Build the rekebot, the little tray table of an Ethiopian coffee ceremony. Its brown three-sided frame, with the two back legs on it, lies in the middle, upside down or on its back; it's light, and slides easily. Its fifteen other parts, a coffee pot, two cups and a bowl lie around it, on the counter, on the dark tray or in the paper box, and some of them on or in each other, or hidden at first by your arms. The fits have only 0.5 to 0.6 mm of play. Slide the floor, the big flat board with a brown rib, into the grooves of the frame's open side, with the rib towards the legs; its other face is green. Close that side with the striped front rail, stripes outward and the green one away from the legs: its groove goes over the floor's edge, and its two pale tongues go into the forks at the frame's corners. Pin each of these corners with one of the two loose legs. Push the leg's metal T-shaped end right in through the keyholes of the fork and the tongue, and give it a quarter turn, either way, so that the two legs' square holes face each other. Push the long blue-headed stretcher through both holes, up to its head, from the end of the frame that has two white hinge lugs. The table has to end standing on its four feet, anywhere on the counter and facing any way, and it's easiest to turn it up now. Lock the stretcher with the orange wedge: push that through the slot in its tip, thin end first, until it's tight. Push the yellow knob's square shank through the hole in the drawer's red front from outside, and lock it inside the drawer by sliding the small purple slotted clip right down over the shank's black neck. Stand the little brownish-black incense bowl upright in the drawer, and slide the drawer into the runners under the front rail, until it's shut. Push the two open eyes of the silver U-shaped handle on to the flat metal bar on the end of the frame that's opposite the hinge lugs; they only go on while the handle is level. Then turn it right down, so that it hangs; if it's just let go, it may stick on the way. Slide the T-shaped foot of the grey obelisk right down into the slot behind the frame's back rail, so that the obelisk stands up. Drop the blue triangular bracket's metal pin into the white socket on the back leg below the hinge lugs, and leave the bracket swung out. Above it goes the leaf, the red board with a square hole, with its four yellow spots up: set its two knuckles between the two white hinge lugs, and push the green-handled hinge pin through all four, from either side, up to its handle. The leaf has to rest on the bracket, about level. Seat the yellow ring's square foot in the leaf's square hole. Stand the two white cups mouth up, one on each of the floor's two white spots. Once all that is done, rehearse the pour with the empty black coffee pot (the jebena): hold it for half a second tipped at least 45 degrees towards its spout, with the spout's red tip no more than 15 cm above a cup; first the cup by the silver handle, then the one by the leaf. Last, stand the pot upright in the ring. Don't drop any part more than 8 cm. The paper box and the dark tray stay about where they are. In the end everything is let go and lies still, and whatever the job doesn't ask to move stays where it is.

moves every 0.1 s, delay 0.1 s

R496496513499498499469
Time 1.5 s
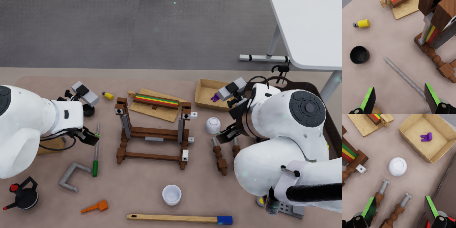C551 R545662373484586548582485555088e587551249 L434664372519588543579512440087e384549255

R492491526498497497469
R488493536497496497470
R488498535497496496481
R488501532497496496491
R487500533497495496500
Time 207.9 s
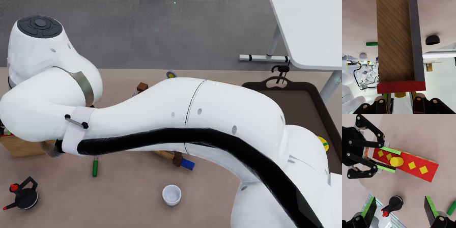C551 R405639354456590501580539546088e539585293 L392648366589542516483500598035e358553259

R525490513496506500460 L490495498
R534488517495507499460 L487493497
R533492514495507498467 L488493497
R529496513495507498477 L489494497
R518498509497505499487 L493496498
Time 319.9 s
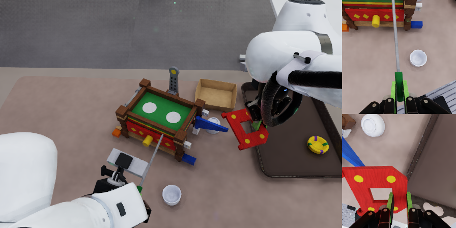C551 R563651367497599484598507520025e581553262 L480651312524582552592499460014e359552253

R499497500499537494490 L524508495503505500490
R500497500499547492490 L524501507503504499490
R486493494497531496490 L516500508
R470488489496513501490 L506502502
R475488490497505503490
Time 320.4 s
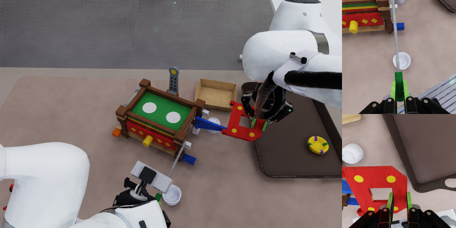C551 R559650365495598482594498465025e580553262 L489653311527581552589500455014e369550254

R479490491498504502490
R475492488497506502490
R469491487497505502490
R475493489498503501490
R482497491
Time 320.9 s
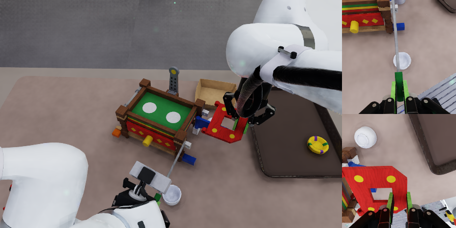C551 R546647360490597478590500456025e578553261 L488653311527580553589500455014e368550254

R483499492499501501490
R485499493
R491499496
R495501497
R495503498
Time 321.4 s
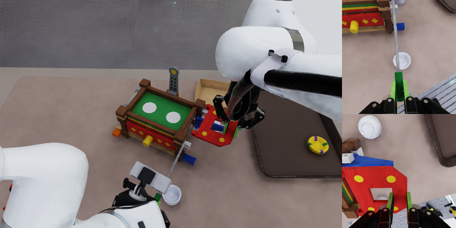C551 R539647358489597477589500455025e578553261 L488653311527580553589500455014e368550254

R495505498
R495504498
R495504498500501501490 Le499500505
R495504498 Le499500505
R496502499
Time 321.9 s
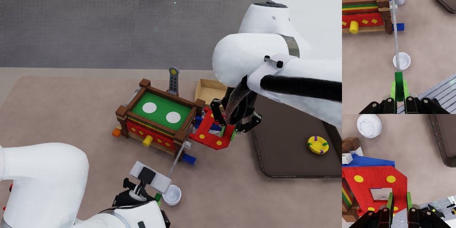C551 R538650357488597477589500454025e578553261 L489653311528580553589499455014e368550254

R497499500
R498497500
R499498500
R499498499
R499498499
R499498499
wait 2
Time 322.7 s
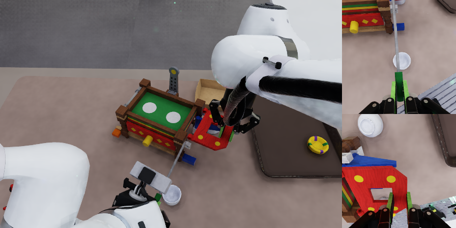C551 R537651357488597477589500454025e578553261 L489653311527580553589500455014e368550255

hold
R500503499498499501490
R499506498496499502490
R499508500496500502490
R499507502
R500503502
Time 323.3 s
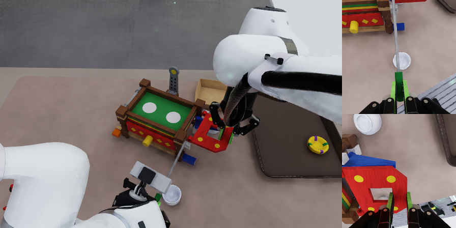C551 R537653356486595473589501454025e579553264 L489653311527580553589500455014e368550255

R500501502
R501501502
R501501503
R501502503502500499490
R500502502503500498490
R500503500503500498490
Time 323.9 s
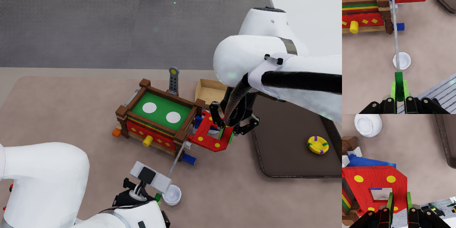C551 R537653357487596475589501455025e579553264 L489653311527580553589500455014e368550255

R500503500503500498490
R501504501
R500506500
R500506500
R499506501
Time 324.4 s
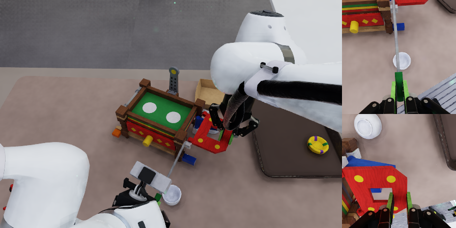C551 R537655357488597477589500455025e578553262 L489653311527580553589500455014e368550255

R499506501
R499506501
R500504501
R499502501
hold
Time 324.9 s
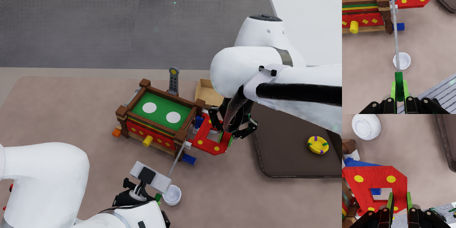C551 R537657357488597477589500455025e578553263 L488653311527580553589500455014e368550255

hold
hold
hold
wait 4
L501503501495500503490
L502505502490500506490
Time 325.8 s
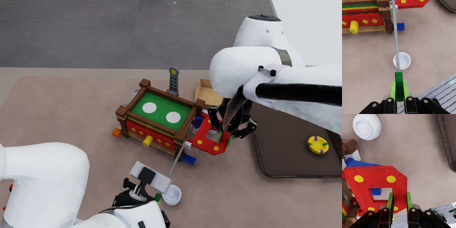C551 R537657357488597477589500455025e578553263 L488654311526582551589500455014e369550256

L503505504486500508490
L504504503486500508490
L503503500492501504490
L503501499
L501501498
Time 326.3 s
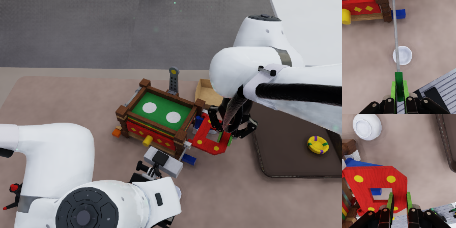C551 R537657357488597477589500455025e578553263 L489655312518591537589501454014e372550261

hold
hold
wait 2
L500500501499499501490
L500500501498499503490
L500500500498499502490
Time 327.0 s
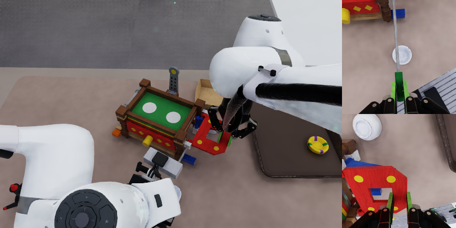C551 R537657357488597477589500455025e578553263 L489656312517591537589501455014e372550261

hold
hold
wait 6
L501501500499500501490
L501502500
L502501503
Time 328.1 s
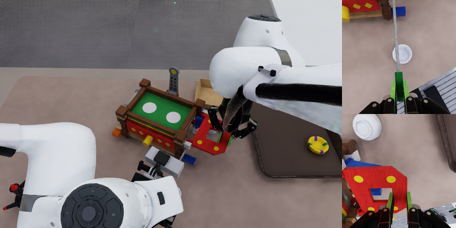C551 R537657357488597477589500455025e578553263 L489656312516592535589502455014e373549261

L503500505
L503500506
L503501506
L504501506
L504500507
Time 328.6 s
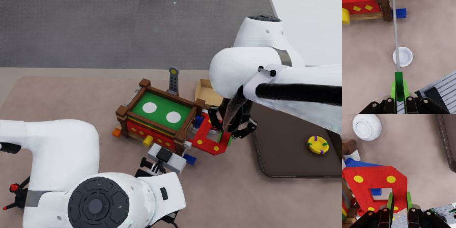C551 R537657357488597477589500454025e578553263 L490656314515592535589502455014e375549261

L504500506
L503499506
L503500507
L504500507
L504500507
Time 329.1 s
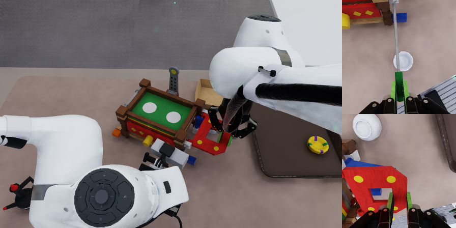C551 R537657357488597477589500454025e578553263 L491656317515592535589502455014e377549262

L504500506
L503500506
L504500506
L503500504
L502500502
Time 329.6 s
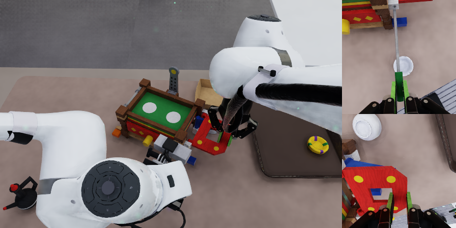C551 R537657357488597477589500455025e578553263 L493656319515592535589502455014e380549263

hold
hold
L504500508
L507500516
L510500521
L511501521
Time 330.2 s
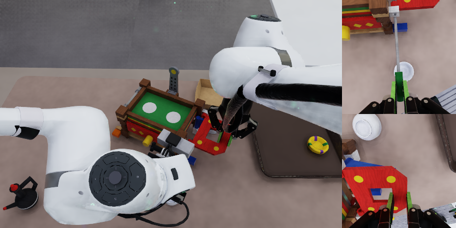C551 R537657357488597477589500455025e578553263 L495656324515592535589502455014e383549263

L511500520
L510500521
L510499520
L510499520
L511500521
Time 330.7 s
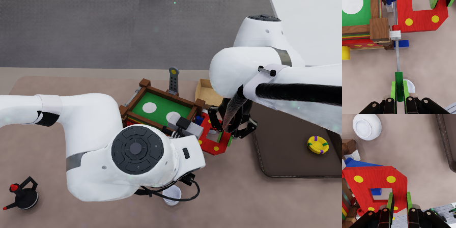C551 R537657357488597477589500455025e578553263 L500656334515592535589502455014e391550265

L510500520
L507500512
L505499510
L505499511
L506499514
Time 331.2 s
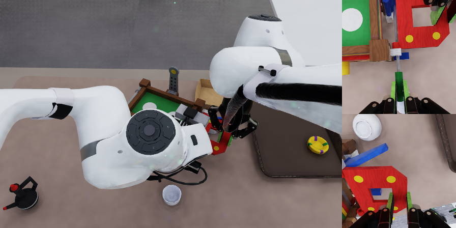C551 R537657357488597478589500454025e578553263 L504656341515593534589502455014e398551267

R499500497 L505499514502500500490
R499501497 L504498514
R498501496 L503498515
R498501496 L503498515
R498501495 L503499515
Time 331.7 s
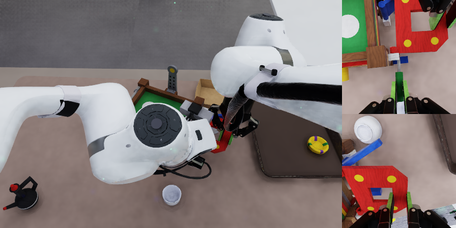C551 R538657358488597479589501454026e578553263 L506656344515593535589502454014e401552267

R498501495 L503498515
R497501494 L501498514
R497501493 L500498512
R497501493 L499498512
R497501493 L499498512
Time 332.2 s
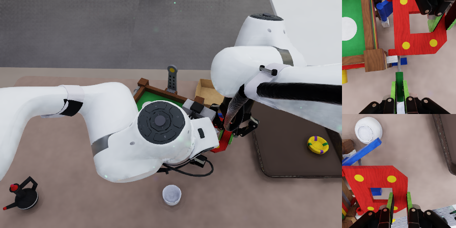C551 R538657359488597479589501454026e578553263 L507656345515593534589502454014e403552268

R497501493 L499498512
R497501493 L499498512
R497501493 L499498512
R497501493 L499498512
R497501493 L499498512
R497501493 L499498512
R497501493 L499498512
R497501493 L499498511
R497501493 L499498511
R497501493 L500499514500496500490
R497501493 L501499516498494501490
R497501493 L501500519497493503490
R499501496 L501501513496494503490
R500501498 L503498507498497501490
R500501498 L503499507
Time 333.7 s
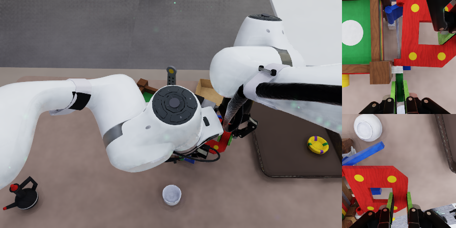C551 R537657358488597478589500454026e578553263 L508657348509595530593503462014e407553269

R500501497 L502499507
R500501497 L502499507
R500501497 L502499507
R500501497 L502499507
R500501497 L502499507
R500501497 L502499507
R500501497 L502499507
R500501497 L502499507
R500501497 L502499507
R500501497 L502499507
R500501497 L502499507
R500501498 L501499505
R500501499 L501499503
R500501499499500500516 L501499503502500499516
R500500499499500500516 L501499503502500499516
R500500499499500500516 L501499503501500500516
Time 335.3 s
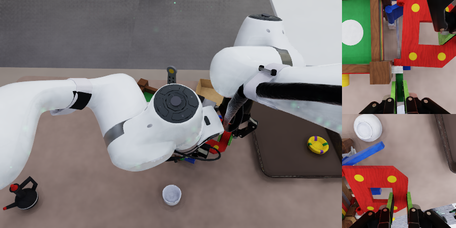C551 R537657357488596476589500455032e578553263 L508656349510595531593502462021e407554269

R501500504501501500510 L498500500500500501509
R502500505
R502500503
hold
hold
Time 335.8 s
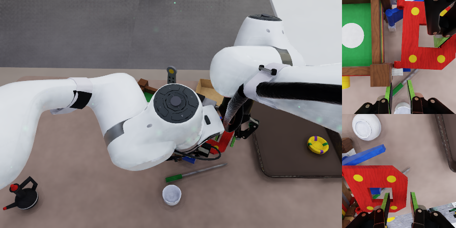C551 R537657357488597477589500454042e579553263 L508656349510595531593503462030e407554269

hold
hold
hold
hold
hold
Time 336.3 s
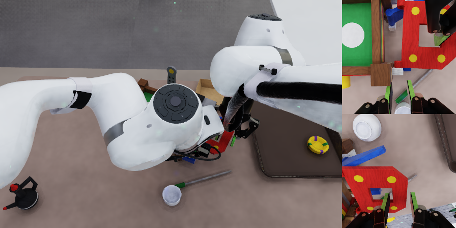C551 R537657358488597477589500454042e579553264 L508656349510595531592503462030e407554269

hold
hold
hold
R500500500500500500460
R500501500500500500460
R500501500500500500461
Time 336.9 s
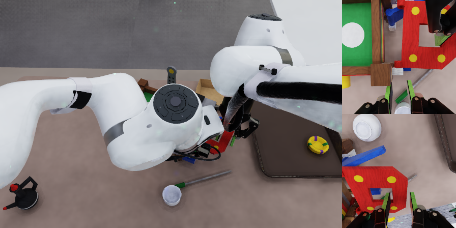C551 R537657358488597477589500454034e579553264 L508656349510595531593503462030e407554269

R500500500500500500471
R500500499500500500474
R500500499500500500475
R500500501500498500475
R500500502499497500490
R499500502498496500490
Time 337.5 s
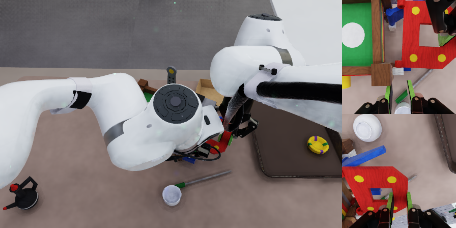C551 R537657358488597477589500455026e579553264 L508656349510595531593503462030e407554269

R499500502498496500490
R499500502499496500490
R499500501499496500490
hold
hold
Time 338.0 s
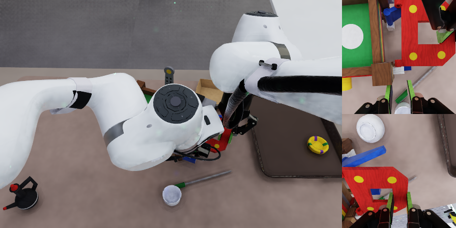C551 R538657359490596475592499460026e580554267 L508656349510595531593503462030e407554269

hold
R499500499
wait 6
L496491500504500498514
L492481499508500496514
L488479504512499493512
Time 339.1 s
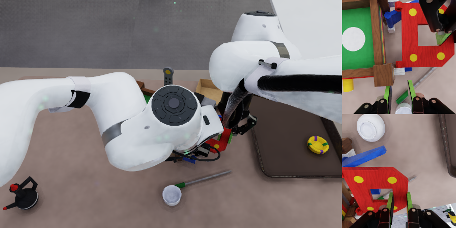C551 R537657359490596474592499461026e581554268 L507654349511593534593503462037e405553268

L487485511513499492500
L495498513508500495500
L500504508
L504504507
L504504507501500500500
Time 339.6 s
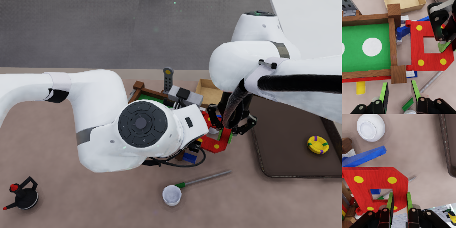C551 R537657359490596474592499461026e581554268 L504649353518587546593500463044e397551268

L502504507
L502502505501500499460
L502500503500500499460
L501500501500500500460
L500501501500500500468
